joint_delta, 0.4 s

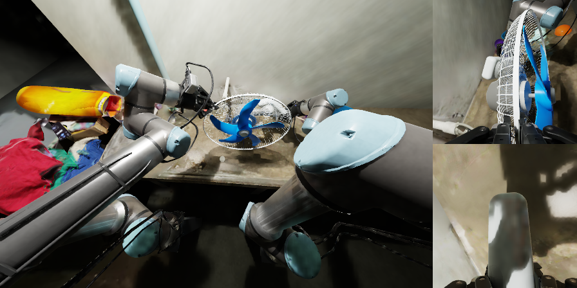R joints 60 -72 108 -146 -61 263, 673 -358 152, 50 28 -82, -84 37 -39, 46. L joints 62 -101 117 -153 -115 -133, 485 38 387, 38 -69 -61, -92 -21 -33, 11. Camera 91 -16 746, 50 8 -86, 8 -100 -5

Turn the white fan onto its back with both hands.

R519470481582399494460 L579560494482369495489
